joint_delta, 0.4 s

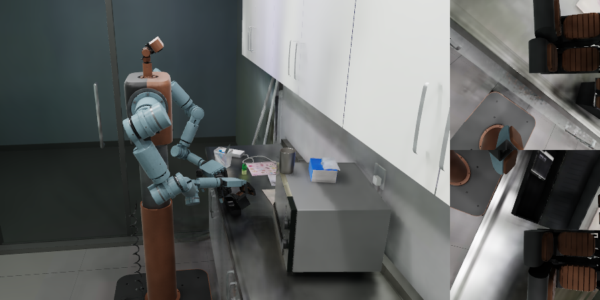R joints 116 -95 -7 46 -69 -57 -66, 378 -49 73, -6 -10 -99, -100 6 6, 132, tips -78 -47 123, -120 -195 100, -95 -209 95, -14 -82 62, 5 -92 54. L joints -130 -84 -105 -68 -118 -89 36, 299 142 39, -3 9 -100, 87 -49 -7, 125, tips -79 54 119, -109 195 100, -84 206 97, -12 82 61, 8 92 53. Camera 79 -1831 992, 13 93 -34, 99 -14 0

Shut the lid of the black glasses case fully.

R485504500519496485484501m500500500r500500500l500500499 L522497493546510514480502t500501500i499502498m500500500r500500500l500500500
